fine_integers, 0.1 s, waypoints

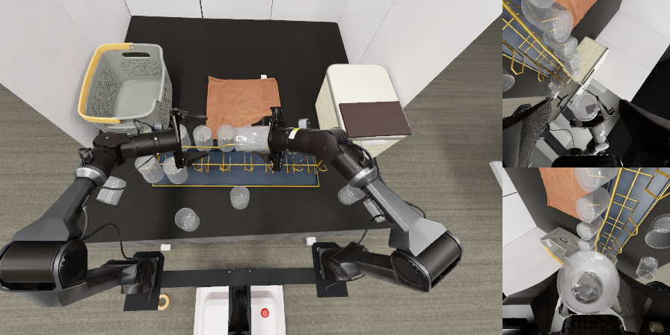R 324 -59 309, 46 60 -66, -81 -2 -59, 67. L 335 95 307, 33 -89 -32, 59 -7 80, 97. Camera 0 0 850, 40 -6 -92, -5 -100 4
32355,-5926,30857,-17991,14135,141,6717,33499,9467,30704,17028,8445,-1374,9732

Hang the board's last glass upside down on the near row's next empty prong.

32615,-4129,31386,-17451,14181,377,5736,33336,7962,30974,16586,8215,-1727,9844
